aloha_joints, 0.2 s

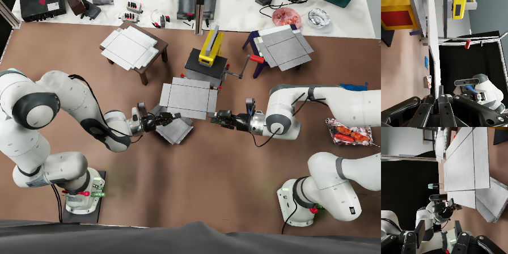R joints -69 34 118 -153 150 159 -100, 272 -74 287, 21 93 -28, -6 -28 -96, 51. L joints 14 16 -52 -159 -146 105 97, 309 80 205, 34 -94 2, -4 1 100, 3. Camera -145 14 1286, 35 0 -94, 5 -100 2
[0.244, 0.288, -0.915, -2.780, -2.542, 1.835, 1.685, 0.03, -1.202, 0.601, 2.053, -2.666, 2.622, 2.767, -1.737, 0.58]

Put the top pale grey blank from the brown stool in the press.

[0.154, 0.396, -0.916, -2.685, -2.624, 1.882, 1.771, 0.00, -1.239, 0.589, 2.094, -2.674, 2.609, 2.774, -1.700, 0.58]
